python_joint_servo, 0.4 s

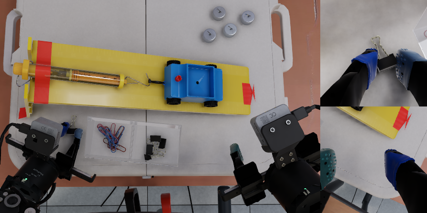R joints -20 38 -7 111 29 7 -35, 231 -161 126, 51 26 -82, 44 -90 -1, 44. L joints 2 -21 23 63 -13 -11 -10, 255 145 12, 71 -31 -63, -41 -91 0, 21. Camera 204 -35 638, 16 3 -99, 1 -100 -2
right.servo_j([-0.341, 0.669, -0.122, 1.937, 0.510, 0.121, -0.617])
right.gripper.move(0.044)
left.servo_j([0.033, -0.359, 0.405, 1.100, -0.234, -0.184, -0.181])
left.gripper.move(0.021)

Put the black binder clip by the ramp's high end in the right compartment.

right.gripper.move(0.045)
left.servo_j([0.120, -0.407, 0.370, 1.316, -0.271, -0.158, -0.065])
left.gripper.move(0.000)
